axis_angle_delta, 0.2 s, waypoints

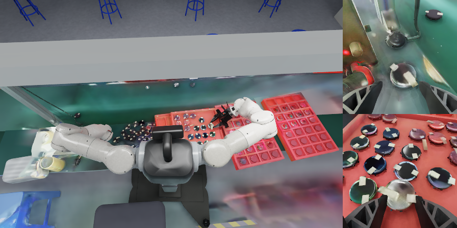R 301 -328 97, -21 67 -71, 95 30 0, 36. L 309 564 31, 32 63 -71, 89 -45 0, 52. Camera -195 0 1253, 46 -3 -89, -6 -100 0

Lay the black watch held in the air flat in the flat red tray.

right position: 0.0 0.0 -0.7; rotation: -0.69 0.63 0.34 0.3; gripper: 0.0
left position: 0.7 0.1 -0.2; rotation: 0.00 -0.01 1.00 9.0; gripper: 5.1
